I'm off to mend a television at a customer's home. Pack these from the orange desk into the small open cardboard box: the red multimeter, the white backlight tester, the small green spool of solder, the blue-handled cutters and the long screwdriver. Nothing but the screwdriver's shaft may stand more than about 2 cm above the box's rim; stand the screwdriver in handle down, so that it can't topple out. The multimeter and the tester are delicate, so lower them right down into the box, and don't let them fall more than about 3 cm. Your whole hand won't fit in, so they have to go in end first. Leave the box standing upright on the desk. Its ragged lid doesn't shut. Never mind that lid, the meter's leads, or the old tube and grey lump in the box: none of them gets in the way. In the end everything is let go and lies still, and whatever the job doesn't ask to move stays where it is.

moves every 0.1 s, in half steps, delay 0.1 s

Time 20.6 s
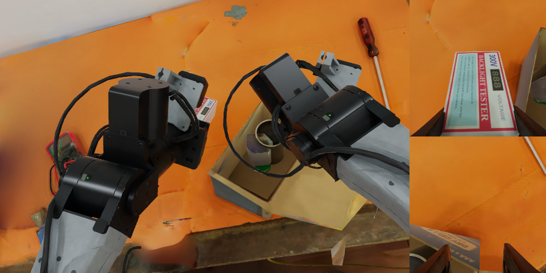C568 R527641305518588544592501461043 L471626302512581558593511465050

R544494545526480500500 L538466453476508508490
R535492550528476502500 L534470451474506510490
R532496554530474503500 L535478445470506511490
R546508554532472501500 L545474444468508513490
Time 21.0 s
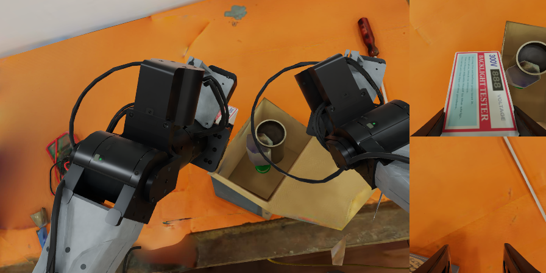C568 R538645310517584551595500469043 L481621298513587548589510456050

R535496548528478502500 L534480449474508510490
R526492555532474503495 L529490446472506510490
R527490561536472504495 L525500443470506511490
R541504561536470502500 L535502445470508511490
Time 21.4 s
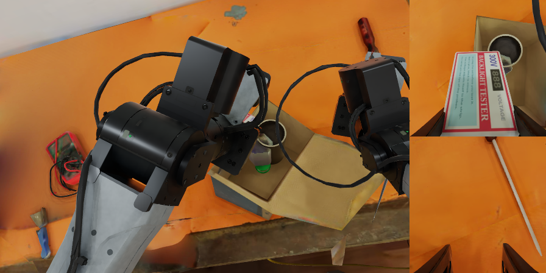C568 R548651314513581557597501476040 L490618294513592537586509449050

R530494551532476501500 L528502452474508510490
R523492560534474501500 L513504455478504509490
R522500566535470499500 L498502461483502507490
R534518566535470499500 L495504467485500506490
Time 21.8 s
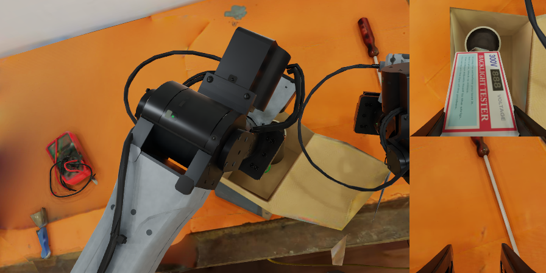C568 R556656319509575565599502484039 L496620291510596527582507444050

R528512553529476498500 L496500471487500504490
R514504555531474499500 L495496477491500503490
R503492557533474499500 L495494477492500501490
R506498554533476499500 L495490479494498501490
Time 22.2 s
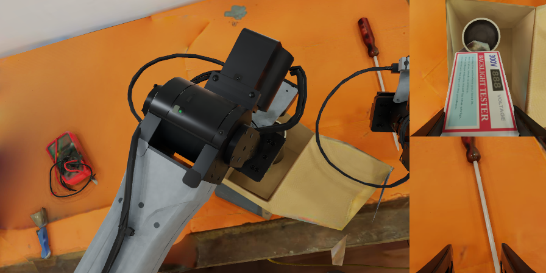C568 R564663324504571570600502492039 L496621290508597524582507443050

R509502544529482498500 L495490479494498501490
R504494539527482498500 L495490479
R500486538525484498500 L495492483
R495478532522488499500 L496496487
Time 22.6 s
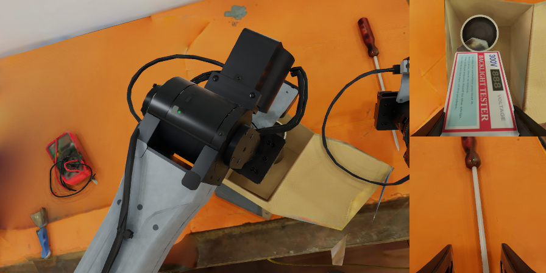C568 R567668328500567574600501499039 L496621288508597522582506443050

R494482527520490501500 L497496491
R494486525518490501500 L499496496
R497494522516490500500 L500496500
R499496520516490500500 L500496500
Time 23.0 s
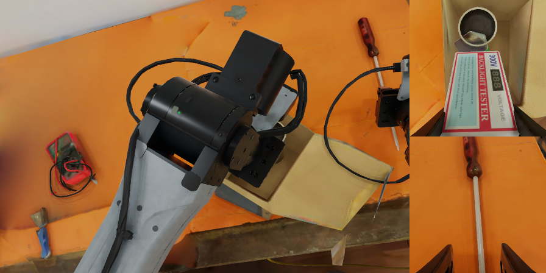C568 R567669331498564577600501502039 L495621287507598520582506444050

R497494520516490500500 L500496502
R495488519514492500500 L500496502
R491482517514494500500 L500496502
R492480515514494500500 L500496502
